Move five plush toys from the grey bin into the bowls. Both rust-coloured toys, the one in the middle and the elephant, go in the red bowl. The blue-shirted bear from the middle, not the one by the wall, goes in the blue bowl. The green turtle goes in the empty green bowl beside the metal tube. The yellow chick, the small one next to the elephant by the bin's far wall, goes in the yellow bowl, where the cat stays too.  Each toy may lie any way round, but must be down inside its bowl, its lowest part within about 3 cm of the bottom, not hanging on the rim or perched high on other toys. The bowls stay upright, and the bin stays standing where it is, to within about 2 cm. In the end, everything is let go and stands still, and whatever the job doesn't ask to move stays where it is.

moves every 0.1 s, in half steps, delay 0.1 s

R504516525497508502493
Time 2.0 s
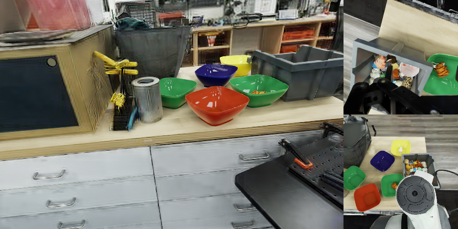C529 R625514414516597516410521462088e633445285

R507532550492516503493
R511546574491524504495
R510538570491520504500
R513538580489522506494
R513538588489526506494
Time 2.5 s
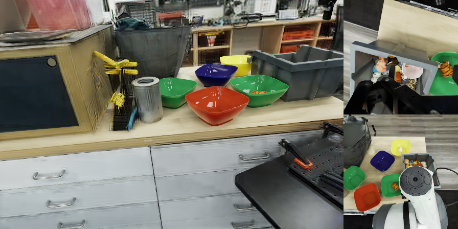C529 R626522421515598511406518469079e631438296

R514542595489530508495
R512532579492524506500
R513536583490524507493
R511538587490526507493
R512542596490528507495
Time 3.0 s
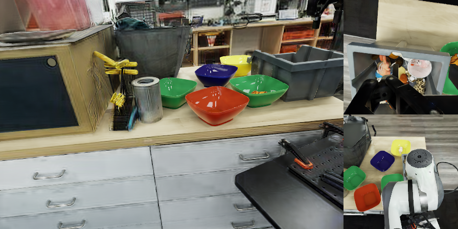C529 R627529433513599503402513482067e627431315

R511534582492522506500
R513538583491524504493
R512540589491526504493
R512544596492528506495
R511534582494522505500
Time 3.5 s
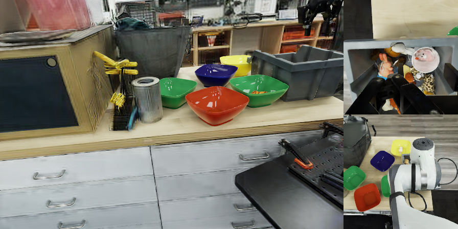C529 R629537445510599495401509495060e623430335

R514538585492524506493
R513540588492526506494
R515544596490528507495
R512534579491522504500
R512540579490524503494
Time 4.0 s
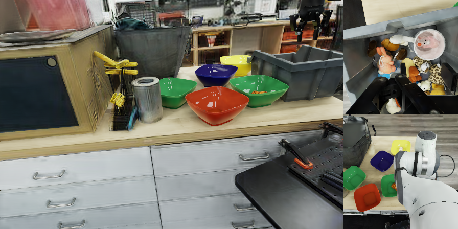C529 R631544456505599490400506507054e621432352

R510542580488526504494
R509544586486528505500
R510534570489522506500
R511544567486524505492
R508554564485526506492
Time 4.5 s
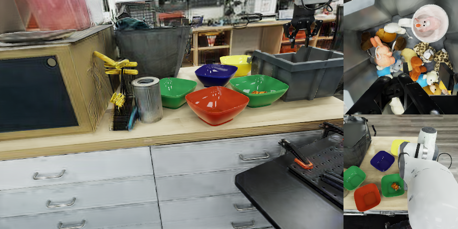C529 R632554469501599484402504521045e618440370

R508560564486528508495
R508550554489524506500
R506548541492516503500
R502542526494510502500
R498536517497506502500
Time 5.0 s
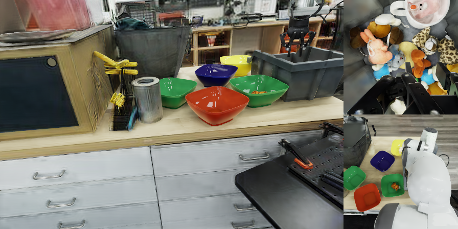C529 R634565476497598479405504532040e618448382

R495530514497506502500
R498526514
R498522517
R498518517
R499518518
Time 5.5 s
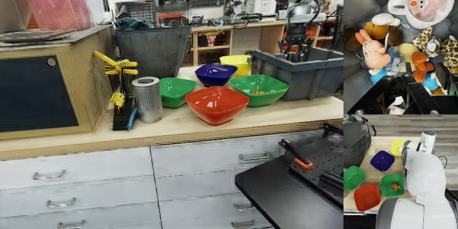C529 R634570476497597476406505533040e617451386

R499518518
R498518517
R498512517
R498506517
R498502517
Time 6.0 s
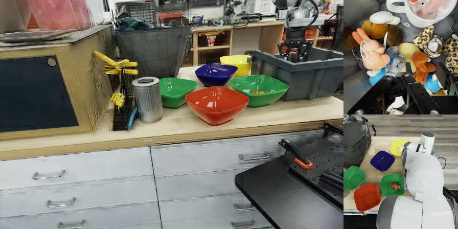C529 R634573476497597476406505533040e617452387

R498500517
R498498517
R498500514
R499500508
R498502504
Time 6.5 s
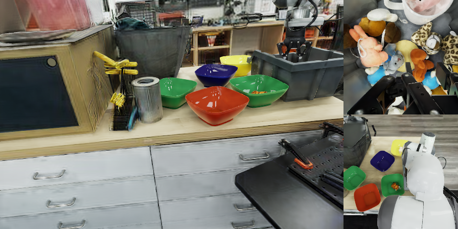C529 R633573478495597478406503534040e617453388

hold
hold
hold
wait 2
R499528496510494503500
R497558492516488505500
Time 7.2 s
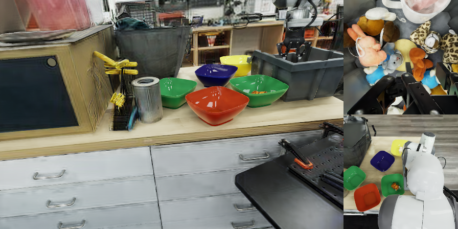C529 R633574479495598479406503535040e618453388

R496568485518486507500
R496576475512488506500
R497574472508490504500
R496562475505492504500
R496552478502492503500
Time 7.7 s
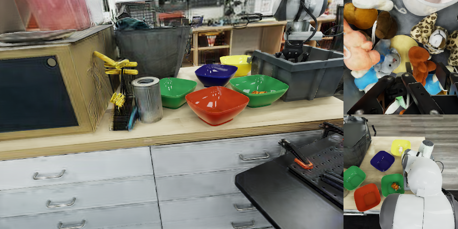C529 R633587478494599487405498531040e618455390

R497538482501492502500
R498528484501494502500
R498520487501494502500
R499516486501494502500
R499512486501494502500
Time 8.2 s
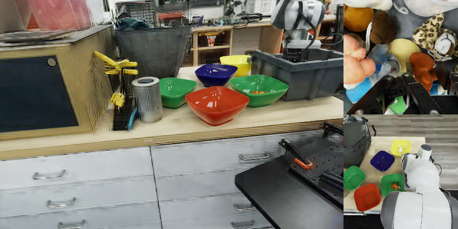C529 R632593478494599487405498530040e618457392

R501510484501494502500
R501510484500494503500
R501510484
R502508486
R502508486
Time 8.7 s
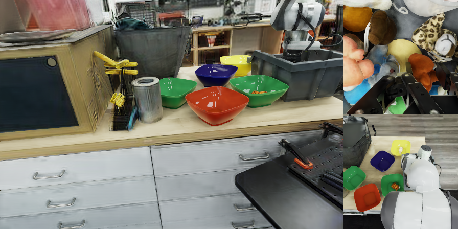C529 R632594477493599487405498530040e618457392

R502506486501494502460
R502504489501496502460
R500502490500498500463
R498498494500498500472
R498496497500500500479
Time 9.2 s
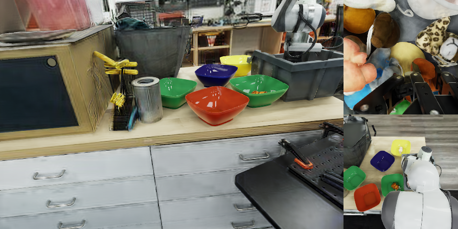C529 R632595476493599487404497528021e618457392

R498496497500500500479
R498496497500500500479
R498496497
R498496497
R498496497
R499496498
R502468503
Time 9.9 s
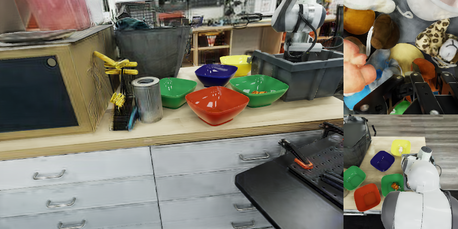C529 R632595476493599487404497528021e618456391

R503442508
R506400511
R506366508
R491348492
R479342478495500496490
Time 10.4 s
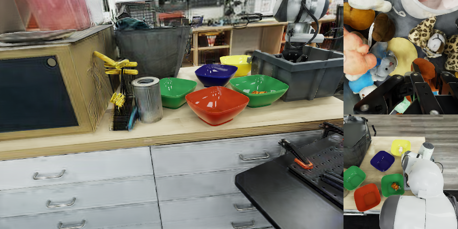C529 R631580478491599490404494527021e618451385

R458352461494502495490
R445364444495502494490
R439374433494502492490
R437378427494502492490
R461414442494504492490
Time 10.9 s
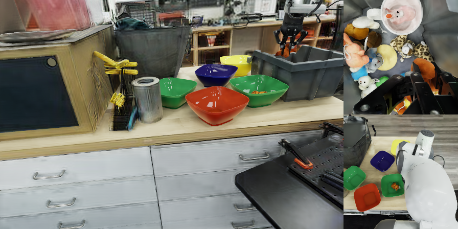C529 R619555472490599489404493526020e617440371

R485448461495504494490
R506480475495504494490
R518498487494504492490
R517502492494504492490
R518498497494504492490
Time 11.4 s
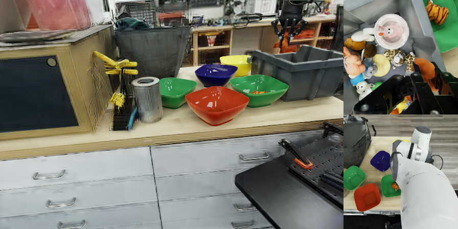C529 R615549467491599489404494526020e617436363

R514496499495504494490
R510496503
R505494506
R502494509
R499498508
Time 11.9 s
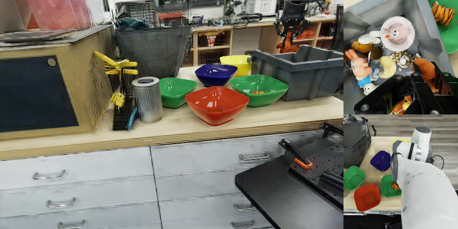C529 R617548466493599487404497528020e617436364

R498500507
R498504504
R498506504
R500506503
R500504503
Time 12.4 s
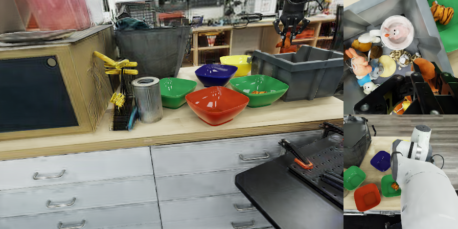C529 R617548467493599487404497528020e617436364

hold
hold
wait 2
R474500485503490500490
R447500470504482502490
R425502454506472501490
